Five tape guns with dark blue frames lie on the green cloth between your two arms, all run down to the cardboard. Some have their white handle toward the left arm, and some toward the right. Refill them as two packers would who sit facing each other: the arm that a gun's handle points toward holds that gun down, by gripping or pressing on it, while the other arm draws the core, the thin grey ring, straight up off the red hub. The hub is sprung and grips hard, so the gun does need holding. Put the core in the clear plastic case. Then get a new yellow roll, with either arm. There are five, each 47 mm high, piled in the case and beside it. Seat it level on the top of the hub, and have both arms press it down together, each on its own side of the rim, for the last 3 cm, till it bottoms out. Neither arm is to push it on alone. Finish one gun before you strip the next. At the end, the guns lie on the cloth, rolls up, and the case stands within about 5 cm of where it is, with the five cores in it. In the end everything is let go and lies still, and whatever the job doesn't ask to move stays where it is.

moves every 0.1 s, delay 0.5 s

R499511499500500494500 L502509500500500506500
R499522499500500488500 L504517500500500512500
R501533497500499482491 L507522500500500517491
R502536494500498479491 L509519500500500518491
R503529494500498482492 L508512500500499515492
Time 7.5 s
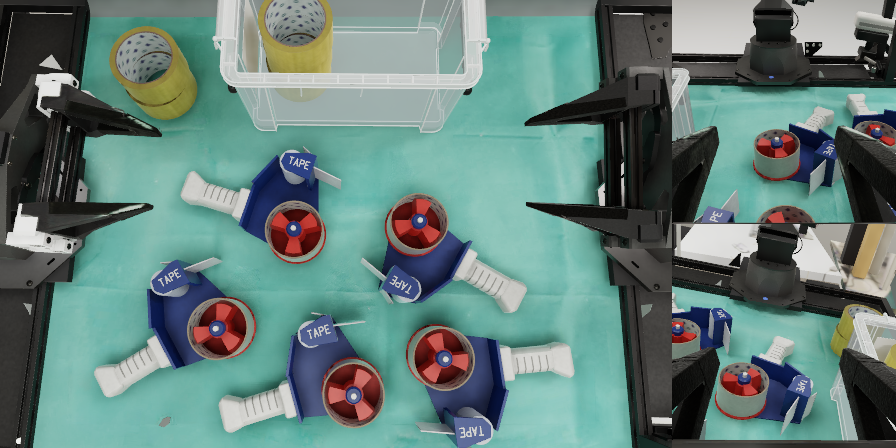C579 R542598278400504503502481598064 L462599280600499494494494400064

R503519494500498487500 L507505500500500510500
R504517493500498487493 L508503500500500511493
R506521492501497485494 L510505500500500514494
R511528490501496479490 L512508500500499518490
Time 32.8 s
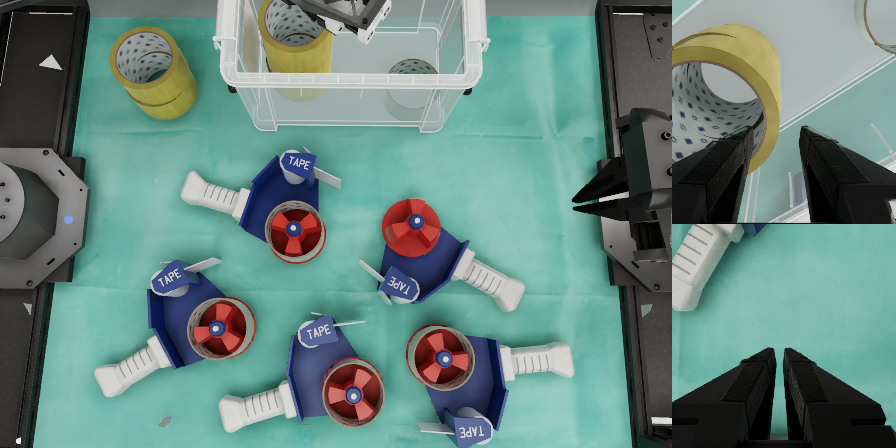C579 R568636278453588503498495600000 L498630336514598517583497445025

L498521501499500502475
L498517500499500502475
L499514501499500502487
L498513500499500503494
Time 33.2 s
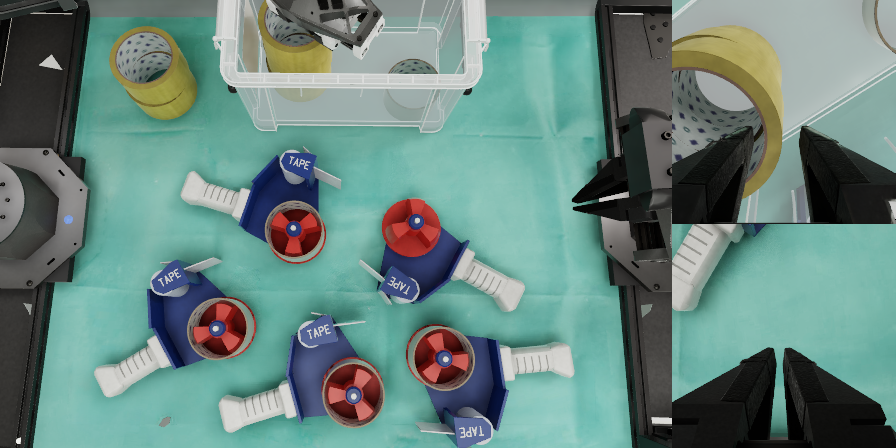C579 R568636278453588503498495600000 L497637336515597517583497445025

L498513500498500503495
L498513500498500503495
L499494500499500502495
L501475501500501500495
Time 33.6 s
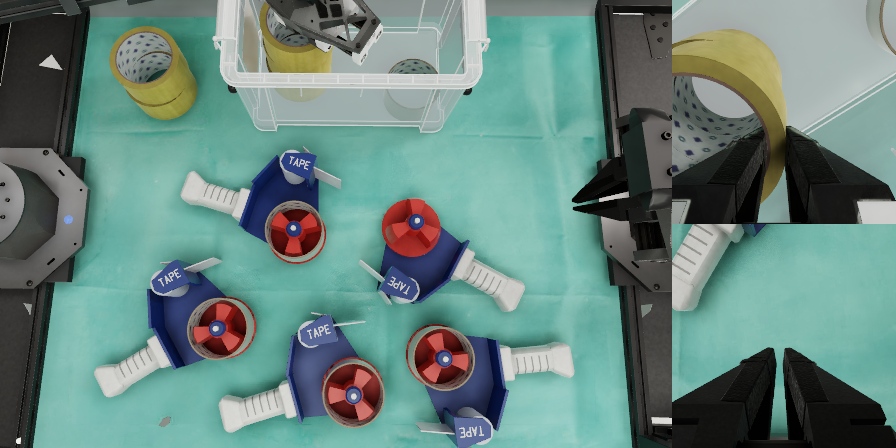C579 R568636278453588503498495600000 L497640336516597518583497445006

L510457496501510502495
L520442491502519503495
L524445481502522503495
L525453472502522502495
L526469456502520501495
L527479443503519500495
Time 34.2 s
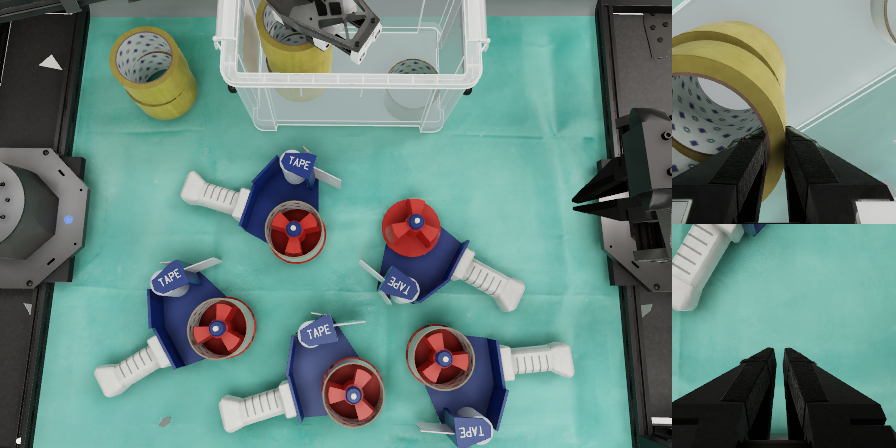C579 R568636278453588503498495600000 L496637336514598517583498444006

L529490431503520499495
L531495425502521499495
L530501428502520499495
L528505432502519498495
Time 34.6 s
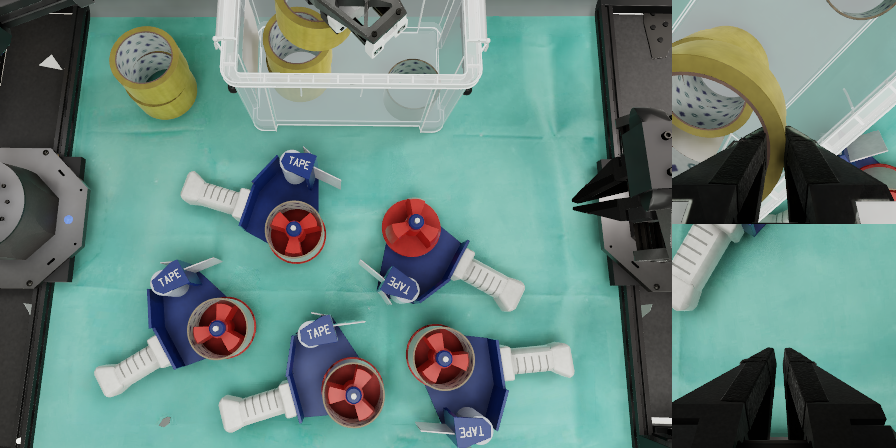C579 R568636278453588503498495600000 L503621329513598515566503425006

L527519439499520498495
L527534446497522498495
L528543451495523497495
L527546453494522497495
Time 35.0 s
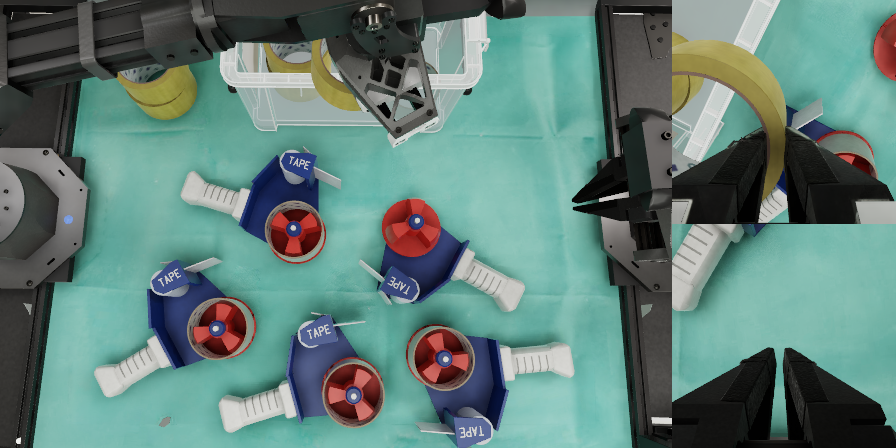C579 R568636278453588503498495600000 L512620305515598514547505412006

L522544463495518498495
L517540471496514498495
L510528484497508498495
L506520493498503498495
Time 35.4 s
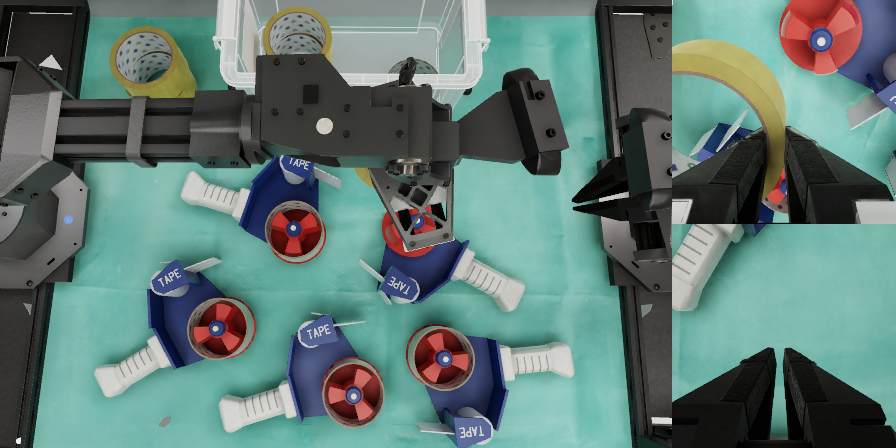C579 R568636278453588503498495600000 L521629283518598508523504403006

L503509499
L502502500
L502498500
L501497500
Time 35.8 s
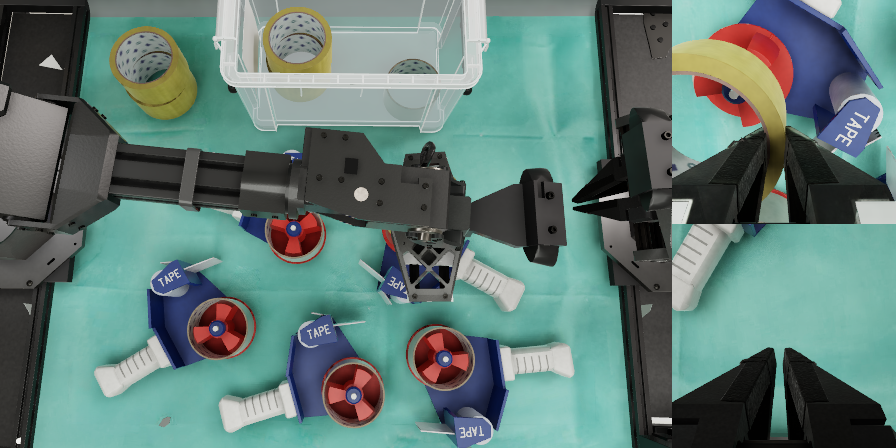C579 R568636278453588503498495600000 L528645271521598499502498400006

L501497500
L501497500
L501497500
L501497500
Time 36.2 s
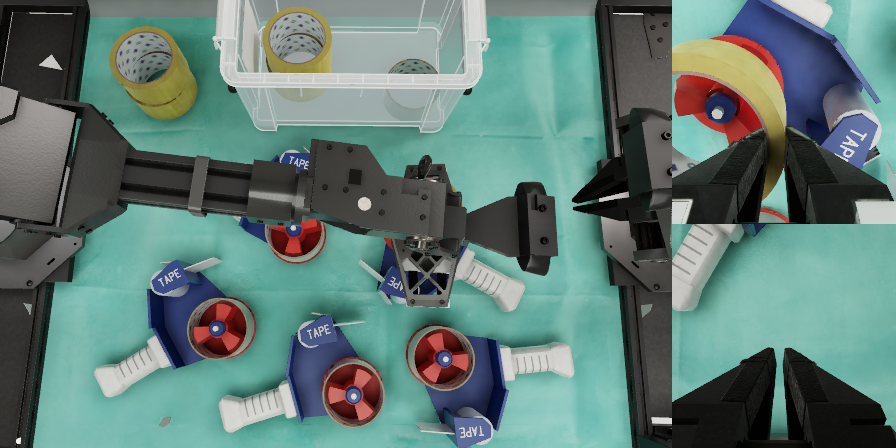C579 R568636278453588503498495600000 L529649270521598498501497400006

L501498501
L501498501
L501498500
L501498500
L501498500
L498508500
L496518499498500500495
L495524500
L496523501499500501495
L498514502
L498508501
L497507501500499502516
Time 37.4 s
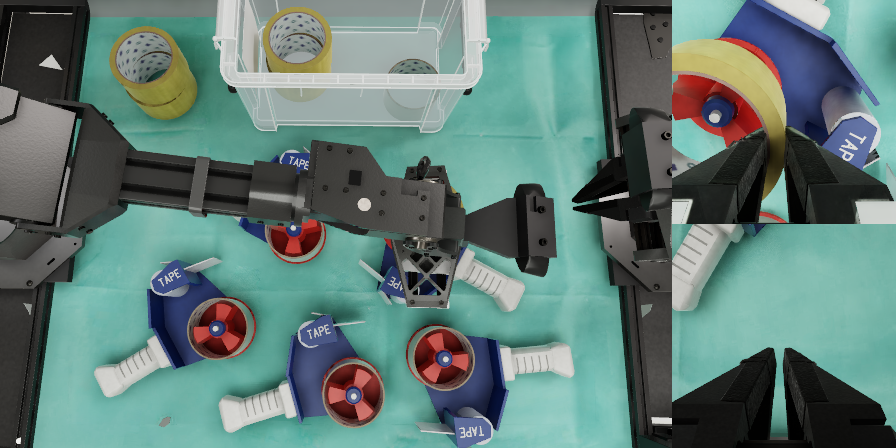C579 R568636278453588503498495600000 L529651270522598497500497400006

L498507501500499502516
L497507501500500502512
L498507501
L498506501
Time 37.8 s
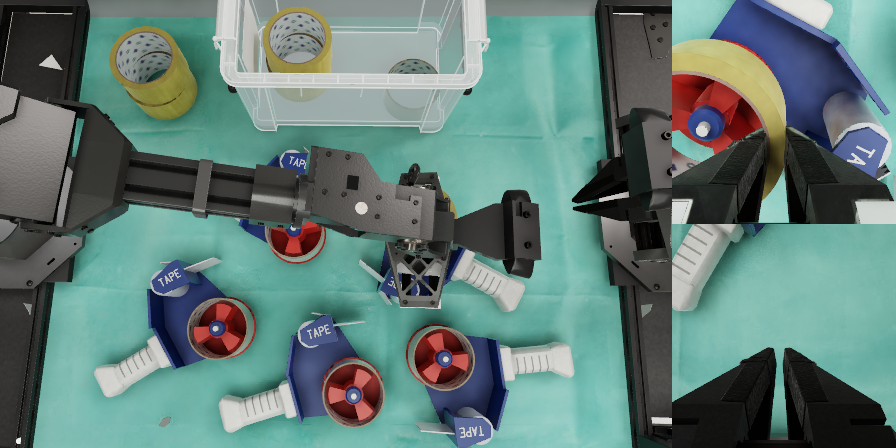C579 R568636278453588503498495600000 L528656269522597496500496400006

L498504502
L499503501
L501482501500499499500
R499499500 L503462501500499497500
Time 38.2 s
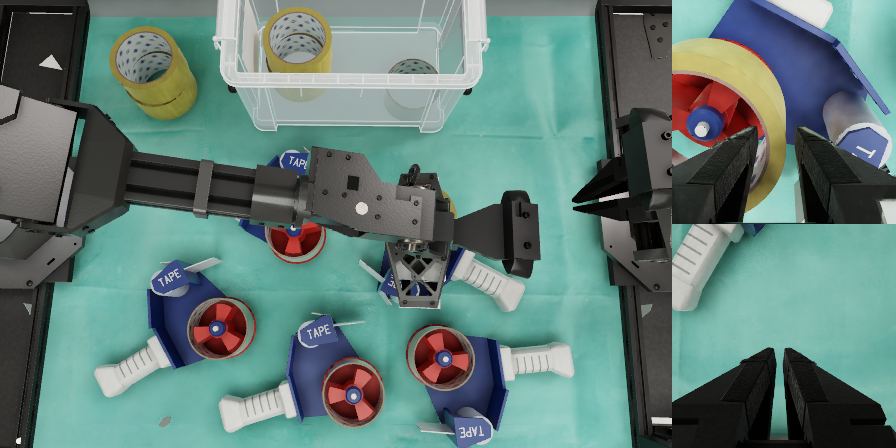C579 R568636278453588503498495600000 L528656269522598495500495400020

R489498500500500500514 L501456504500500493500
R478497499500500499507 L499453507500500489500
R462499499500500499506 L493460512500499483495
R450501499 L488471518500499480495
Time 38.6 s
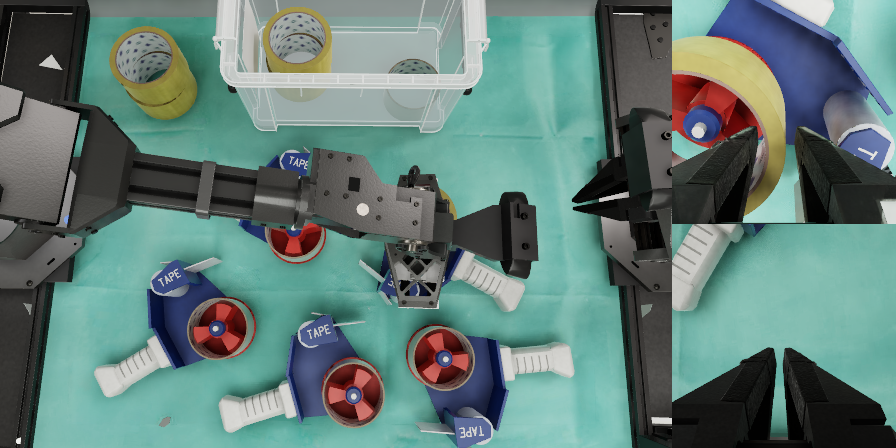C579 R568636278453588503498495600000 L527657269520598496500495400020

R441503499500500501505 L486477521500500476493
R437505499500500502505 L484480522501500475500
R443509499 L486488519501499477500
R451512499 L489495514501500480500
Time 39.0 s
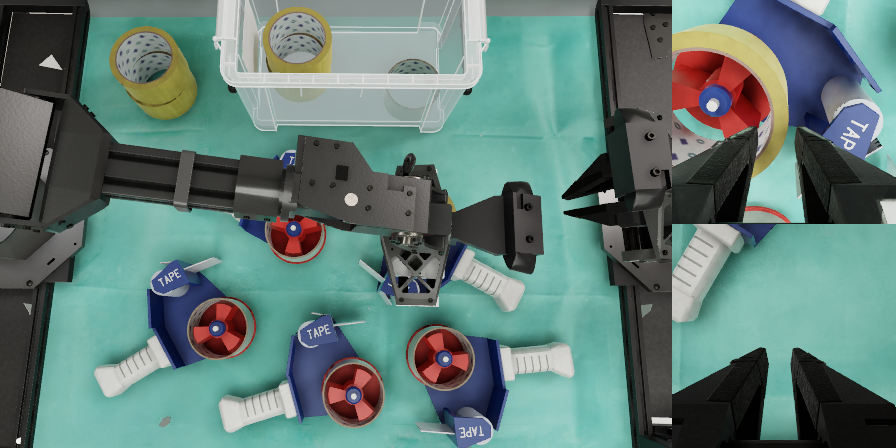C579 R563636278454589503498495600008 L526649270525597495500495400019

R470515499 L495503508501500487500
R485514500 L499507504500500493500
R494507500 L501503502500500496500
R499503501 L502499501
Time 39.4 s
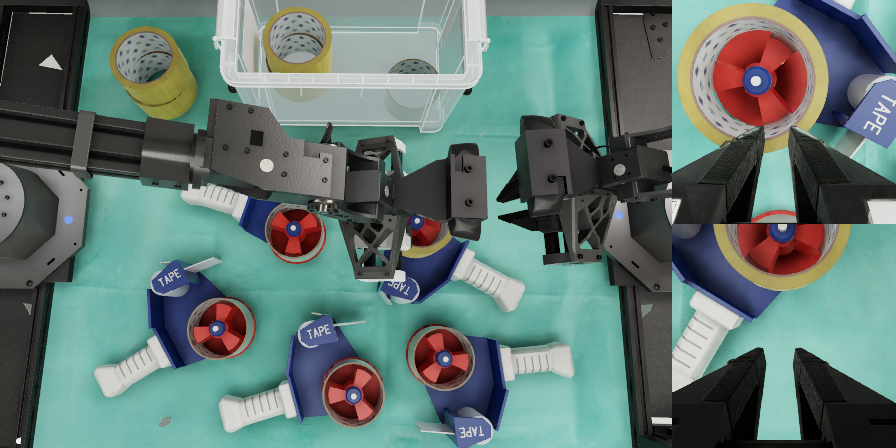C579 R544639277455589503498496600012 L521644277547588496499496400012

R502500501 L501497501
R503500501 L501497501
R503500501 L501497501
R504500501 L502496501
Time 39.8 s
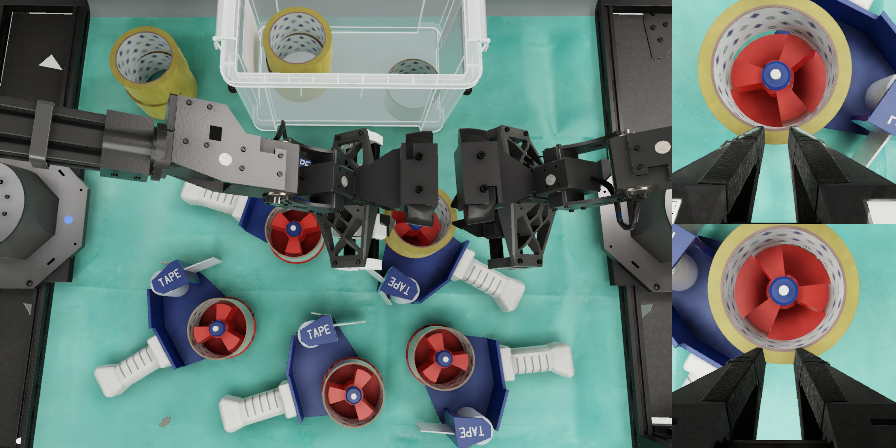C579 R534644276454589503498496600012 L519647280558581496499496400012

R503500501 L501497501
R502499501 L501497500
R502499500 L501497500
L500497500
L500497500
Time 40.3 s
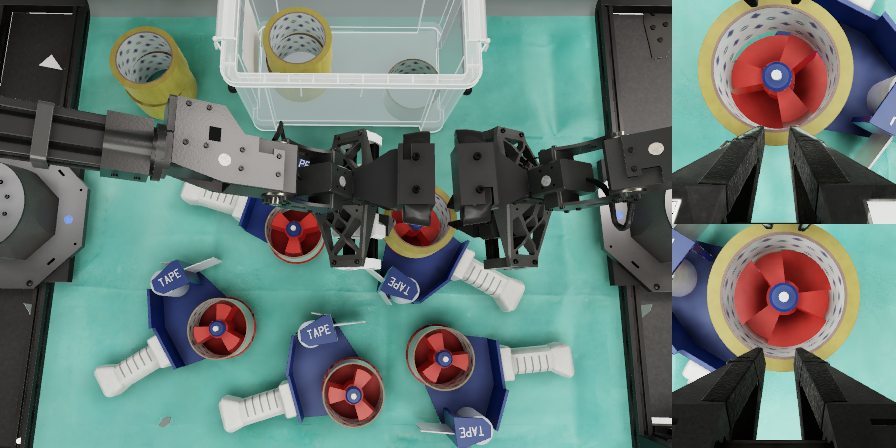C579 R533645276454589503498496600012 L519647280559580496498496400012

L500498500
hold
hold
hold
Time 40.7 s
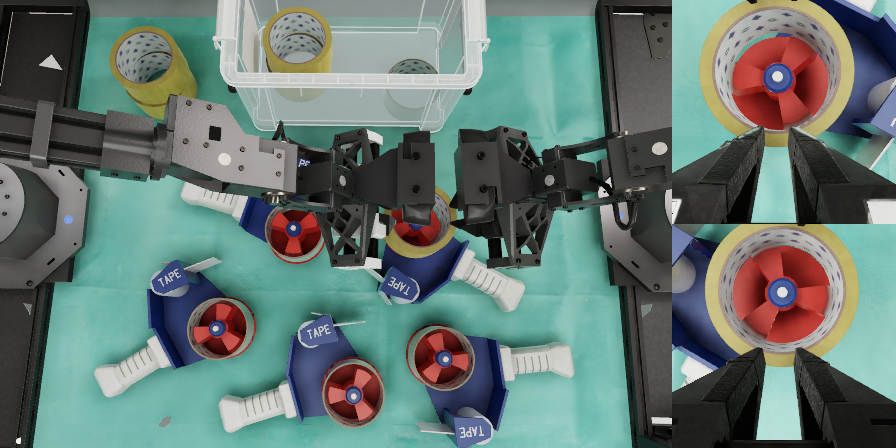C579 R534645276454589503498495600012 L520647280560580496498497400012

R502512500 L499511499500500502500
R504524500500500499500 L497521499
R504525500 L497525499
R503519500 L497527499
R501516500 L498528499
R502520501 L498531499500500503500
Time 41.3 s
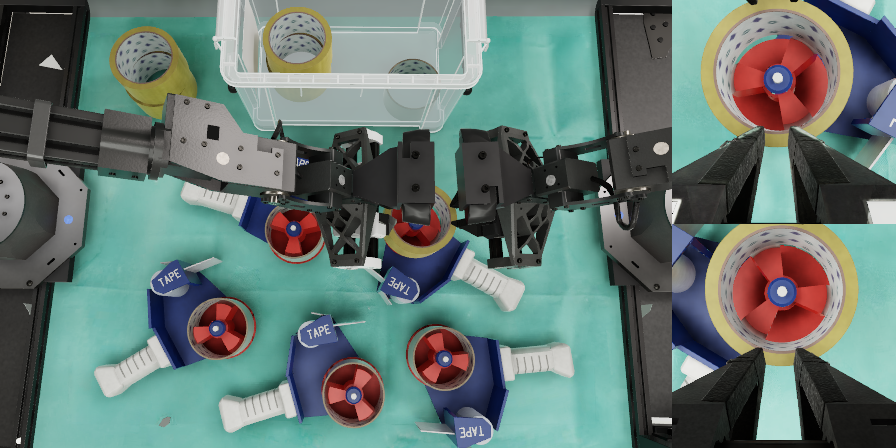C579 R534645276453588503498495600012 L520646280560580496498497400012

R504523500 L496534499500500504500
R505521500 L492535499500500504500
R505520500 L493532499500500503500
R505520500 L494531499500500503500
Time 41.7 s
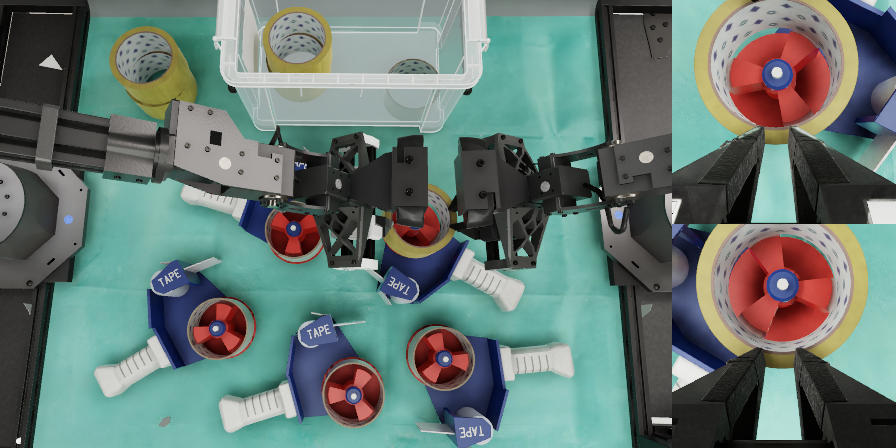C579 R535650276453588503498495600012 L519650280561579496498497400012

R505517500 L495526499500500503500
R506514500500500497500 L494526499500500504500
R505512500500500497500 L493524499500500504500
R504510500500500497500 L494523499500500505500
